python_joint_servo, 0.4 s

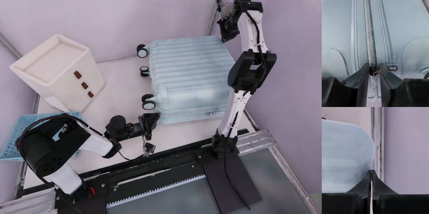R joints -23 122 133 -60 -5 -25, 486 -506 247, 64 -17 -75, 0 -97 22, 0. L joints -54 105 24 74 33 94, 198 -72 126, 6 -99 -9, 2 9 -100, 13. Camera -116 3 720, 51 -15 -85, -27 -96 0
right.servo_j([-0.393, 2.135, 2.322, -1.042, -0.080, -0.443])
right.gripper.move(0.000)
left.servo_j([-0.934, 1.830, 0.423, 1.291, 0.569, 1.644])
left.gripper.move(0.013)

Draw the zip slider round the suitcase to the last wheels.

right.servo_j([-0.379, 2.167, 2.351, -1.023, -0.019, -0.438])
left.servo_j([-0.958, 1.829, 0.403, 1.321, 0.548, 1.626])
left.gripper.move(0.000)
